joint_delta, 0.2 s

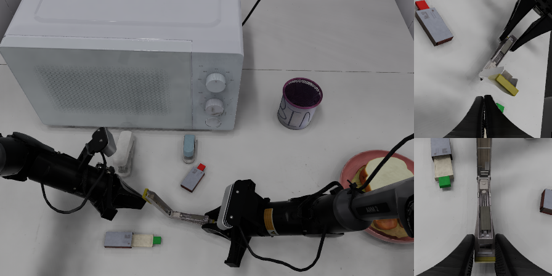R joints 29 112 -38 -61 -38 20, 262 -15 35, 19 75 -63, 97 -24 0, 18. L joints -4 114 -50 -65 59 102, 286 125 75, -6 -77 -63, -80 -34 49, 0. Camera 5 6 708, 56 -1 -83, 1 -100 2

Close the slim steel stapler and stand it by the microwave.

R500500500500500500487 L460466519465476476500
